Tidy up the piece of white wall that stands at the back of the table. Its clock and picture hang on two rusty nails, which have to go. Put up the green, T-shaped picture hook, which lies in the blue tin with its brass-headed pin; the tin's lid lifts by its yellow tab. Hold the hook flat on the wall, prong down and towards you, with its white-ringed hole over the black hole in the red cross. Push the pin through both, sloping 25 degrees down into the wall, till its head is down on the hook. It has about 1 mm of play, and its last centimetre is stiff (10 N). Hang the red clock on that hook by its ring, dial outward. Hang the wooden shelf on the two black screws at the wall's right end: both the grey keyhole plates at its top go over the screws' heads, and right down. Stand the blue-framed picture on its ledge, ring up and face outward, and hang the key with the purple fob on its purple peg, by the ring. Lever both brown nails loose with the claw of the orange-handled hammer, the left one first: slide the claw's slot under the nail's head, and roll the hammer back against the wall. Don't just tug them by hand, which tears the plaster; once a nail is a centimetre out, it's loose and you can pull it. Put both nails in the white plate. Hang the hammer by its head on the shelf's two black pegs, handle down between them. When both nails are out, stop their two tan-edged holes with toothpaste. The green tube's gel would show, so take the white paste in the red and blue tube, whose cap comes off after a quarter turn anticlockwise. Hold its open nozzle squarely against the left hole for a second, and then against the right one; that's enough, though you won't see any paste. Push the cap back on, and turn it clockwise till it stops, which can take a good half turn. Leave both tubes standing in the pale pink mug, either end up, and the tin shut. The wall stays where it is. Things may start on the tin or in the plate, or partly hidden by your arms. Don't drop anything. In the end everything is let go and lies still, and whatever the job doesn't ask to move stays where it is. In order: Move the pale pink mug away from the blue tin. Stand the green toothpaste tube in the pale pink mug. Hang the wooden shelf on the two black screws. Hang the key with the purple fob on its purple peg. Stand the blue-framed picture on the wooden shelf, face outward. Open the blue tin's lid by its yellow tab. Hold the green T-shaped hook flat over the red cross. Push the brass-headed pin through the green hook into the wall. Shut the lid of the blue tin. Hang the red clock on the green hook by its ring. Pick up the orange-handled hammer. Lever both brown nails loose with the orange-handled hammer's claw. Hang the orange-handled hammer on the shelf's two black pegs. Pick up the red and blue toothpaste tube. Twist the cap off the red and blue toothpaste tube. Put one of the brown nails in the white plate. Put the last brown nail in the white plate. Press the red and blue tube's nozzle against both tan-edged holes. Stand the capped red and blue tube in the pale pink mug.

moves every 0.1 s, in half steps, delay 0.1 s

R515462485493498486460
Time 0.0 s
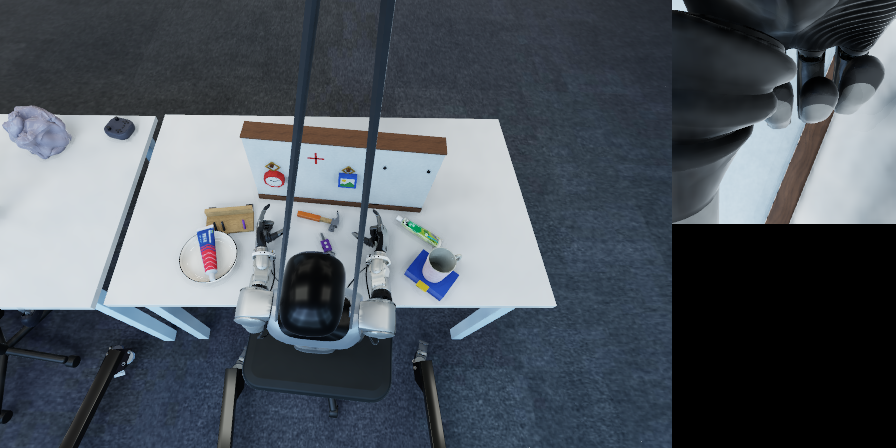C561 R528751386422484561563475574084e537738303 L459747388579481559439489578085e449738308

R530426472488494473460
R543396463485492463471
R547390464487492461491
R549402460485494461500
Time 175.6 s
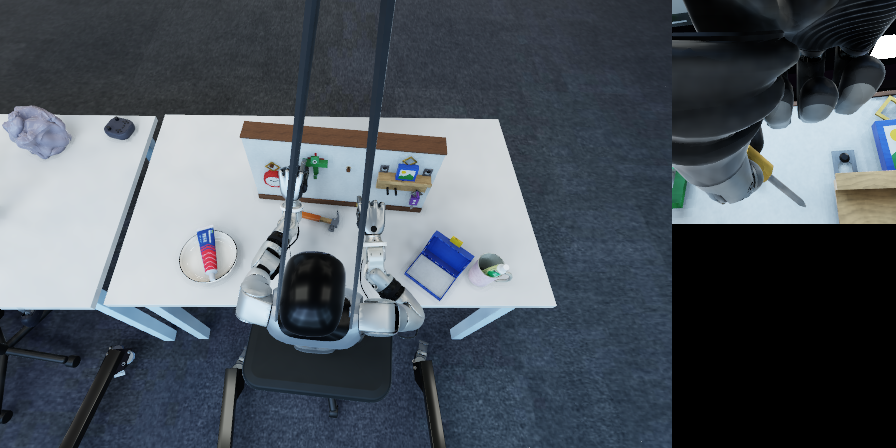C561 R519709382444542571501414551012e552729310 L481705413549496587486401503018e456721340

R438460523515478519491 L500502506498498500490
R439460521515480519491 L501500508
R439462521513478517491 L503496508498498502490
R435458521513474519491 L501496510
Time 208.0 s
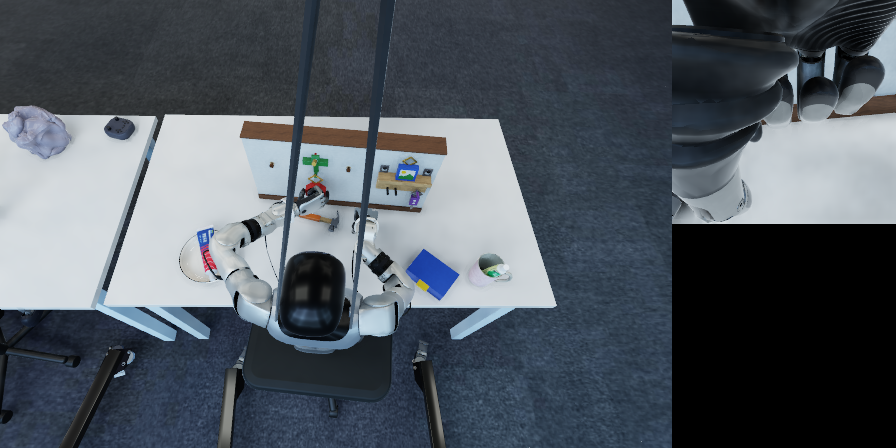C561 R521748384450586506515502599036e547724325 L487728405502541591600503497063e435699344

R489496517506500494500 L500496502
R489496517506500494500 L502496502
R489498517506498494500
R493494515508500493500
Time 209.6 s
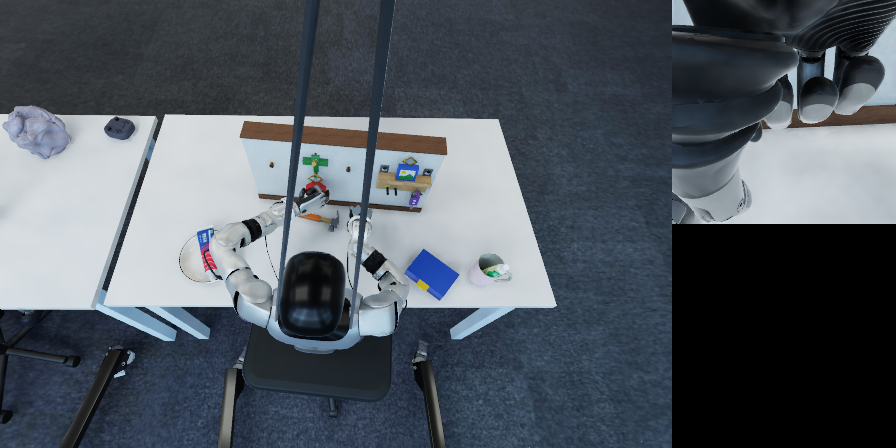C561 R518749386453588508514498599036e544724327 L487728405502541591600503497063e435699344

R500496502
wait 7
L499498508504500498490
L499496516508500497490
L500496522508500497490
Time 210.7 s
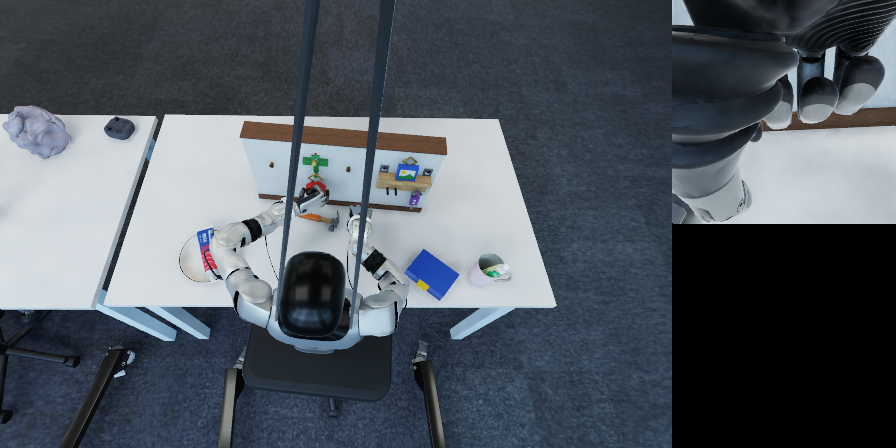C561 R518748387453588509514498599036e544724327 L487727407502539592600501497063e436700344

L498502524
L498504524
L496504526
L495504518
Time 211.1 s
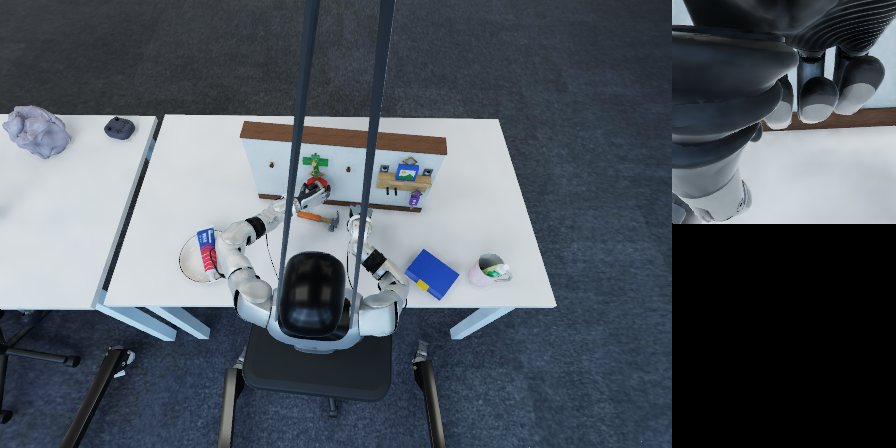C561 R518748387453588509514498599036e544724327 L488727411503536593600501497063e439701345

L495510512
L494514506
L496514504
L494516502
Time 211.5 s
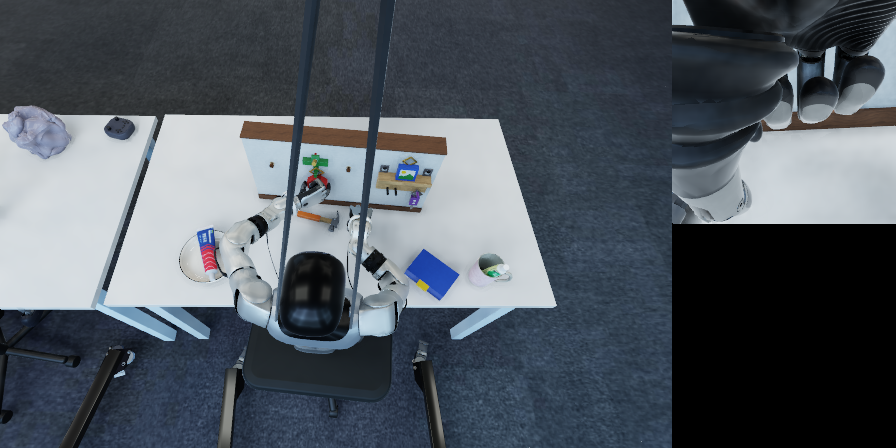C561 R518748387453588509514498599036e544724327 L488728412502536593600502497063e441702346

L496520500
L496522500
L496516500
L496510500
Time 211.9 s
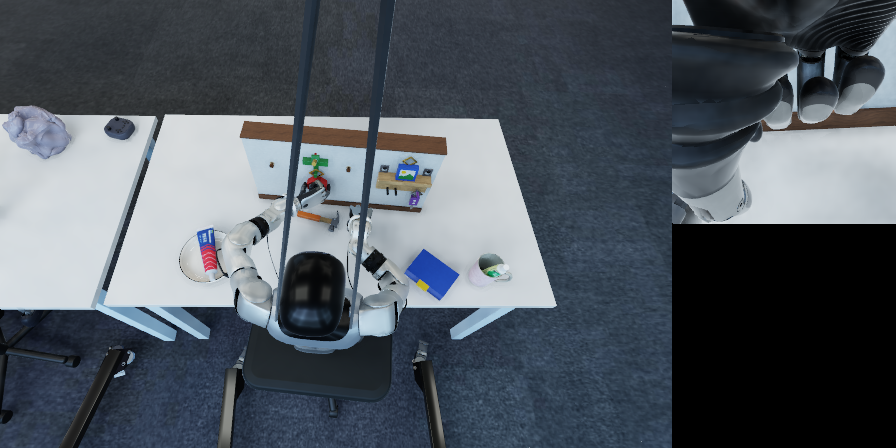C561 R518748387453588509514498599036e544724327 L488730412503536593600501497063e441704346

L496508500
L496508500
L496508500
L496508500
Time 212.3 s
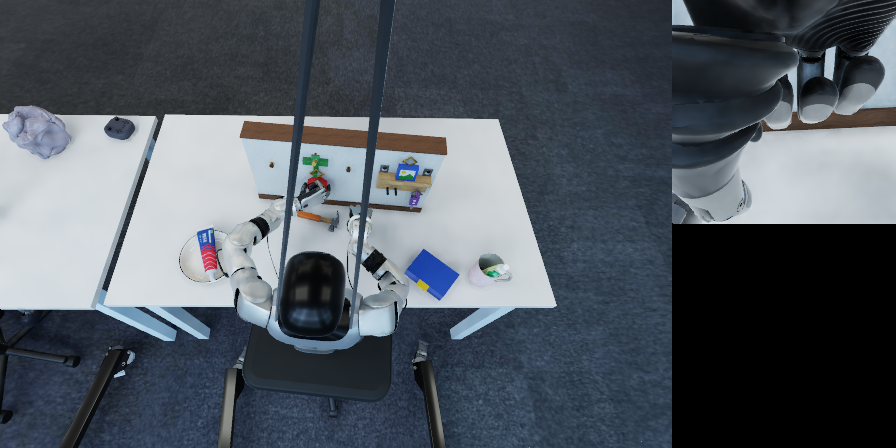C561 R518748387453588509514498599036e544724327 L488730412503536593600501496063e442704346

L496508500
L496506500
L496506500
L496506500498498502519
L496506500498498502519
L496506498498498500517
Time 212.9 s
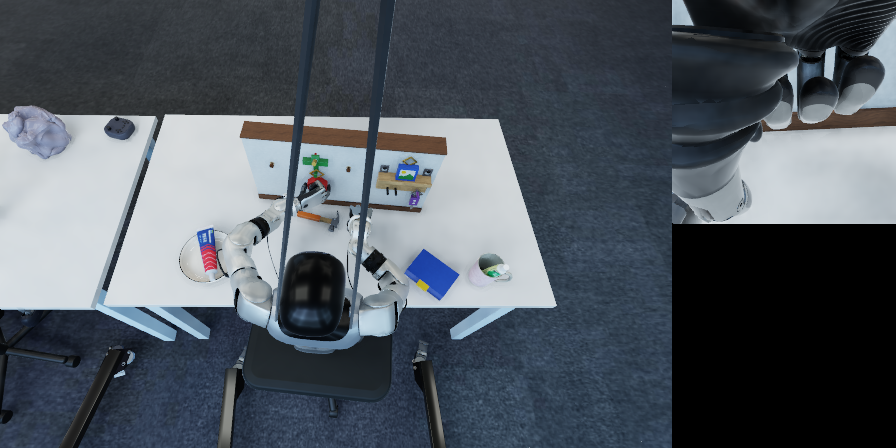C561 R518748387453588509514498599036e544724327 L488730413503536593600501497074e442704346

L498506498
L498506498
L496508498
L498508498
L496508498
L498508498
R477498518 L496496472496500502500
R455494536 L492482448496500504500
